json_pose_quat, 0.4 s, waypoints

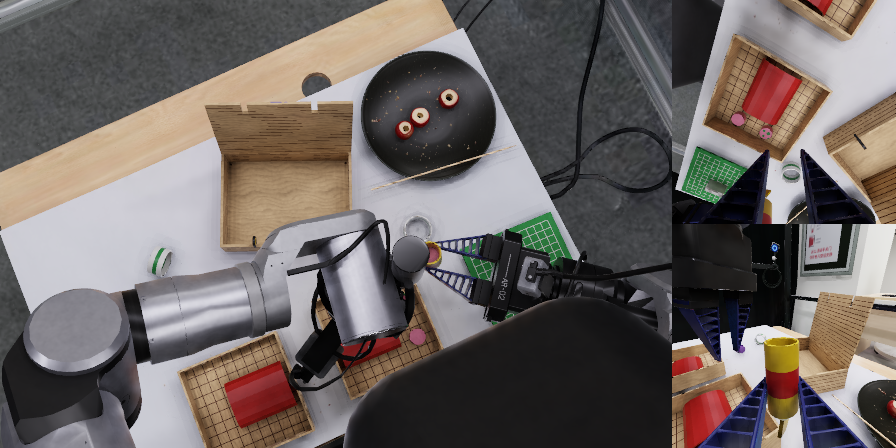R 226 -140 137, 63 77 2, 77 -63 3, 30. L 210 -31 136, -8 1 -100, 89 45 -7, 33. Camera 171 29 1129, 15 -7 -99, -43 -90 0
{"right": {"position": [0.226, -0.140, 0.137], "rotation": [0.298, -0.628, -0.308, -0.650], "gripper": 0.030}, "left": {"position": [0.210, -0.031, 0.136], "rotation": [0.034, -0.523, -0.851, 0.017], "gripper": 0.033}}

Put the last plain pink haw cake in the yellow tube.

{"right": {"position": [0.223, -0.158, 0.135], "rotation": [0.299, -0.631, -0.305, -0.648], "gripper": 0.018}, "left": {"position": [0.135, -0.086, 0.058], "rotation": [-0.100, -0.639, -0.758, 0.086], "gripper": 0.032}}
